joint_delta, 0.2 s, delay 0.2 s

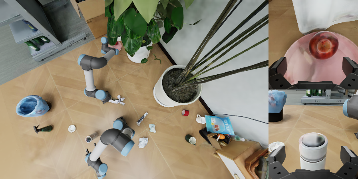R joints -339 -88 120 -72 -156 143, -343 -240 247, -4 97 -25, 100 5 0, 85. L joints -138 -53 91 -162 -91 0, 491 835 126, 42 38 -82, 67 -74 0, 85. Camera 222 -190 1437, 12 19 -97, 85 -53 0

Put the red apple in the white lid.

R500500500500500500501 L488515488491505498499
